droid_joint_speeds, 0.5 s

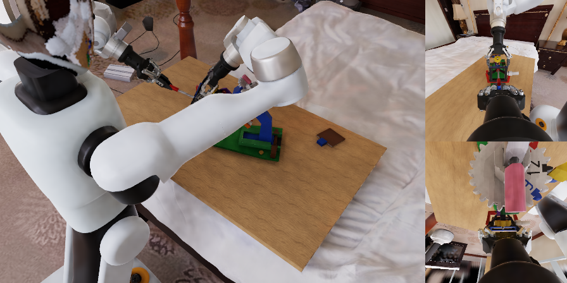R joints 47 73 -87 71 -118 3 69, 468 90 284, -30 51 -81, -86 -52 0, 88. L joints -17 2 52 -124 -69 29 30, 418 172 303, 42 -67 -61, -85 -53 -1, 14. Camera -198 -616 1003, 52 49 -70, 69 -72 0

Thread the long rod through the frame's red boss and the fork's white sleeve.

[0.00, 0.00, 0.00, 0.00, 0.00, 0.00, 0.00, 0.54, 0.01, -0.09, 0.01, 0.01, -0.02, 0.01, -0.09, 1.00]
